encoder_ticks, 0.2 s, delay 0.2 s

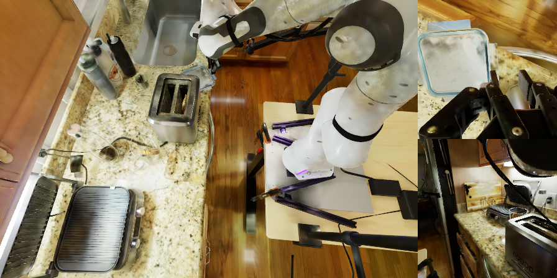R joints -4 7 -36 -129 6 138 -71, 416 -357 163, 3 -5 -100, -44 89 -6, 30. Camera 380 305 859, 3 -40 -91, -100 -8 0
1997,2130,1638,582,2118,3623,1236,30

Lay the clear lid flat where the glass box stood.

1921,2312,1680,785,2247,3542,1125,30
